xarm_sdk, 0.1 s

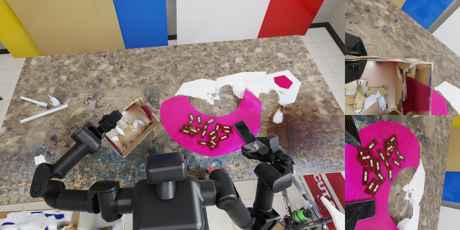R 268 -446 259, 75 31 -59, 38 -92 1, 95. L 528 266 231, 76 -22 -62, -61 -58 -54, 3. Camera -141 -31 1329, 50 -2 -87, -9 -100 -2
right.set_servo_cartesian([268.3, -445.7, 259.4, 179.4, -53.9, 23.0])
right.set_gripper_position(850)
left.set_servo_cartesian([527.7, 265.5, 231.1, -138.9, -35.2, -72.8])
left.set_gripper_position(26)

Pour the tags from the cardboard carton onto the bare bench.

left.set_servo_cartesian([540.8, 255.7, 244.5, -132.3, -32.4, -83.6])
left.set_gripper_position(0)
